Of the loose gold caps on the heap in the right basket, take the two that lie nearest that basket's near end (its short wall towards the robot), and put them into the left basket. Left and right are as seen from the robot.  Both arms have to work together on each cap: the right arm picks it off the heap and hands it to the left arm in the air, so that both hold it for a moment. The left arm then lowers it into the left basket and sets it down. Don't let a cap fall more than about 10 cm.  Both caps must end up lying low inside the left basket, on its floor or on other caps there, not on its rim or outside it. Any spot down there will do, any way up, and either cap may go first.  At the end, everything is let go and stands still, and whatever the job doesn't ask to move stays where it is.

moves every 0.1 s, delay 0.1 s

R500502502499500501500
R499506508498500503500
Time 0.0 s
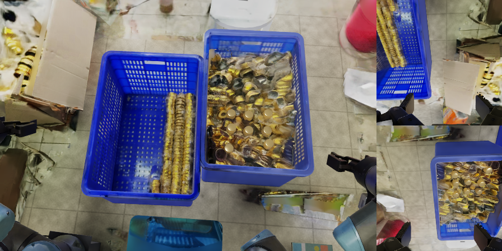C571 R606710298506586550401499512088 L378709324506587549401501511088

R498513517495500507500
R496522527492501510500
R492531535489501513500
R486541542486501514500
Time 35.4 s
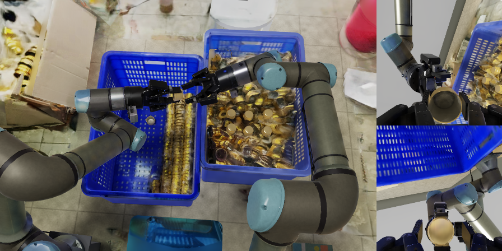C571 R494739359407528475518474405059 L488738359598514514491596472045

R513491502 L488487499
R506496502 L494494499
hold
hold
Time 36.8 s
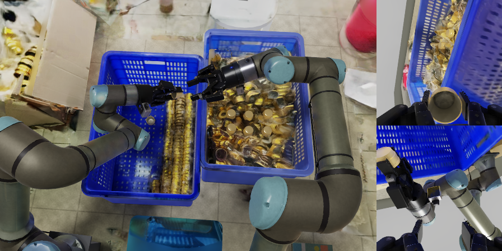C571 R497736359407528475518474405059 L487787380581553525451584479045

L477626513505507535490
L469626504504511536490
L461622495502514536490
L455614489500517535490
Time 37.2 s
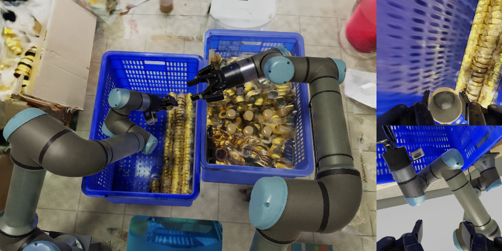C571 R497736359407528475518474405059 L476833382552583520417555491045

L452603483498519533490
L451590479497520530490
L453577478496520527490
L456563478495519523490
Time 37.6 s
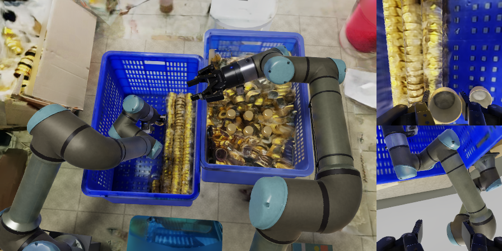C571 R497736359407528475518474405059 L458867375519598507402518512045

L463549481495516519490
L471535485496512514490
L483521491498507508490
L493509496499503503490
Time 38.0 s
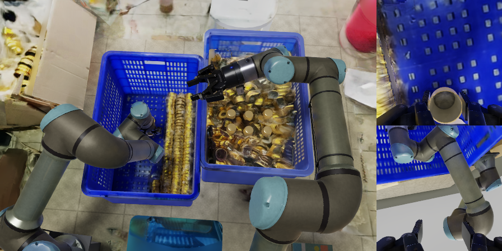C571 R497736359407528475518474405059 L447881369500600500404500528045

L499502499
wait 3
L500502500
L500503500
L500504500
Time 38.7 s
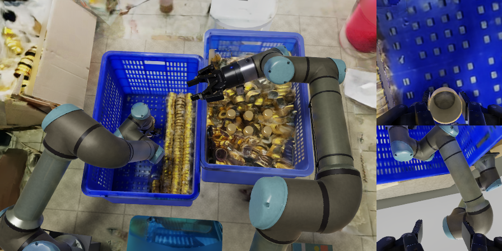C571 R497736359407528475518474405059 L447882369500600500404500529045

L500503500
L500503500
L500503500
L500503500
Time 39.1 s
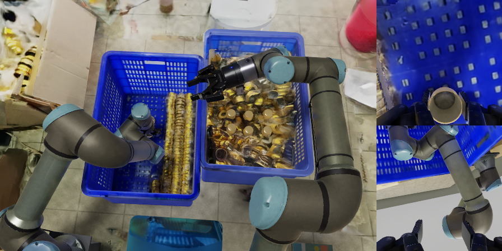C571 R497736359407528475518474405059 L447883369500600500404500529045

L500503500
L500503500
L500504500
L500503500
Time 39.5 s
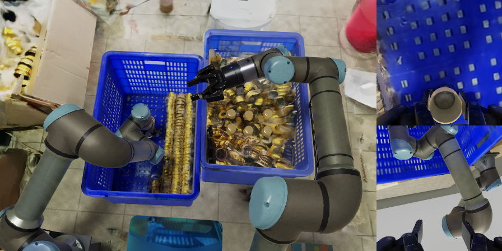C571 R497736359407528475518474405059 L447884369500600500404500529045

L500500500
L500500500
hold
hold
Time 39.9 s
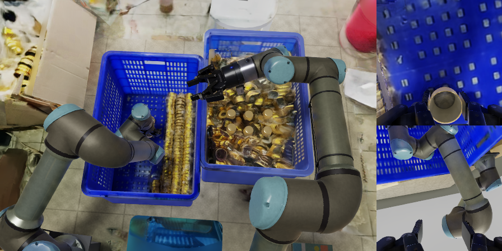C571 R497736359407528475518474405059 L447884369500600500404500529045

L500500500500500500524
L500500500500500500524
L500493500500500500524
L500485500500500500516
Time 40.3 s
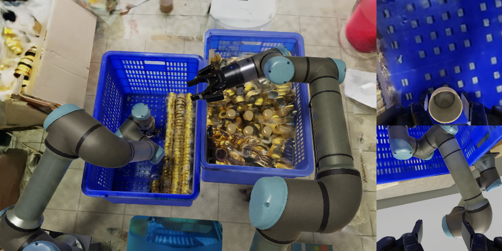C571 R497736359407528475518474405059 L447884369500600500404500529064

L500466500
L500453500
L500439501
L500434501
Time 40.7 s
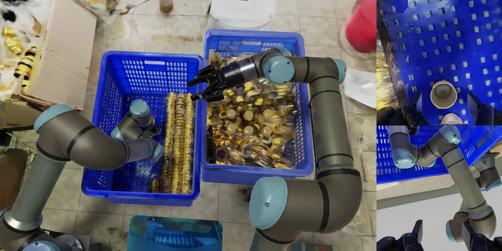C571 R497736359407528475518474405059 L447869369500600500404500529068

L501431501
L500431500
L500432500
L500431500
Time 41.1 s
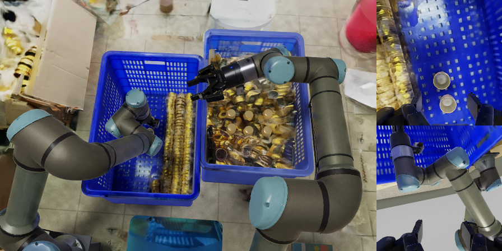C571 R497736359407528475518474405059 L447844369500600500404500529068

L500432501
L500431501
L501431502
L501431501
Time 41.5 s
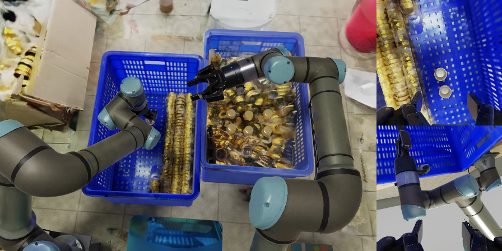C571 R497736359407528475518474405059 L447819369500600500404500529068

L501456501
L500480501
hold
hold
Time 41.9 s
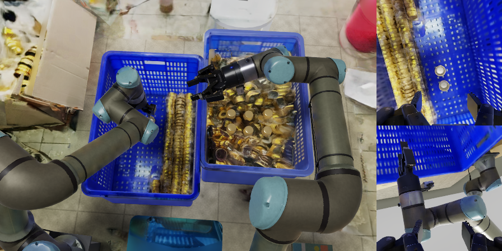C571 R497736359407528475518474405059 L447808369500600500404500529068

hold
hold
hold
hold
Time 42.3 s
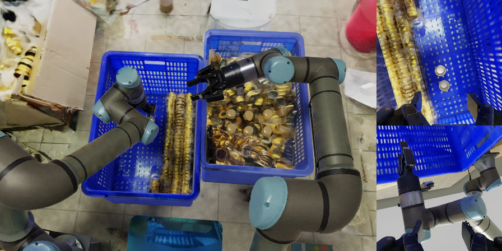C571 R497736359407528475518474405059 L447808369500600500404500529068

hold
hold
hold
hold
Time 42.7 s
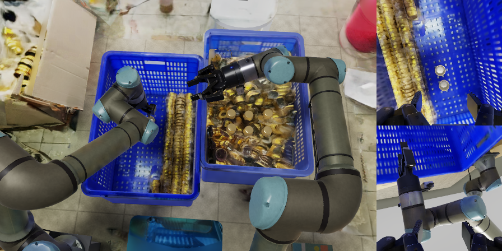C571 R497736359407528475518474405059 L447808369500600500404500529068

hold
hold
hold
hold
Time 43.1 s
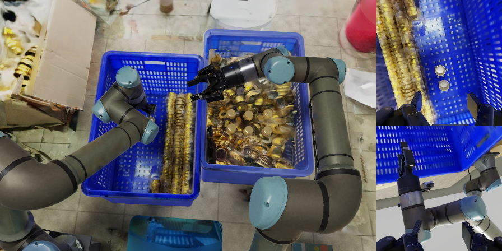C571 R497736359407528475518474405059 L447808369500600500404500529068

done
